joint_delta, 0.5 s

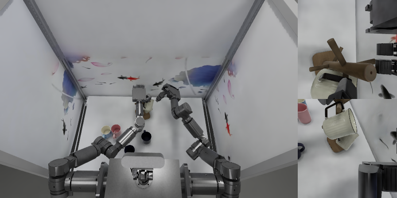R joints -54 106 -130 82 142 67 73, 635 -118 307, -1 64 -77, -75 51 43, 124, tips -61 -28 152, -103 -169 146, -78 -190 142, -6 -90 64. L joints -130 -122 -69 35 -74 42 -91, 638 46 299, 12 -10 -99, 87 50 5, 49, tips -58 81 130, -64 135 124, -43 163 129, -11 105 32. Camera -106 -17 1418, 54 0 -84, 2 -100 1

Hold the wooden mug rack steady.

Rt499501500i500500500m500499500r500500500 L495505502479509502483460t501513486i506484492m516456482r500500501
